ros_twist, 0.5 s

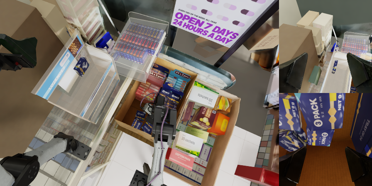R 371 -150 94, 3 0 -100, 99 -13 3, 87. L 255 314 875, 94 33 -8, 34 -94 0, 87. Camera 159 -87 1228, 27 13 -95, 43 -90 0

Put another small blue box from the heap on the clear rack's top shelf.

right_twist: {linear: {x: 0.006, y: 0.002, z: -0.027}, angular: {x: 0.00, y: 0.01, z: 0.00}}
right_gripper: {position: 0.087}
left_twist: {linear: {x: 0.000, y: 0.000, z: 0.000}, angular: {x: 0.00, y: 0.00, z: 0.00}}
left_gripper: {position: 0.087}
